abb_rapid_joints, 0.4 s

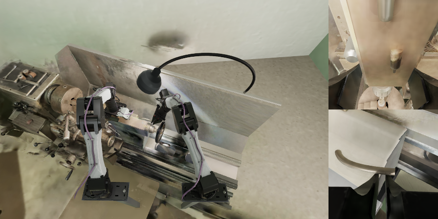R joints 19 165 123 -40 -32 39, 437 37 -147, -6 54 -84, -32 -81 -49, 11. L joints 4 139 98 -51 1 113, 447 291 -72, -3 -2 -100, -95 32 2, 72. Camera -106 -45 925, 51 1 -86, 1 -100 0
T_ROB_R: MoveAbsJ [19.1,165.1,123.4,-40.0,-31.9,39.2], vmax, fine, tool0;
T_ROB_R: g_MoveTo 10.8;
T_ROB_L: MoveAbsJ [4.2,139.1,98.4,-51.1,1.1,112.6], vmax, fine, tool0;
T_ROB_L: g_MoveTo 71.9;

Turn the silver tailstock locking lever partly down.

T_ROB_R: MoveAbsJ [18.6,167.8,124.8,-37.4,-31.9,38.4], vmax, fine, tool0;
T_ROB_R: g_MoveTo 10.3;
T_ROB_L: MoveAbsJ [4.5,138.8,96.6,-48.6,0.2,111.8], vmax, fine, tool0;
T_ROB_L: g_MoveTo 49.6;
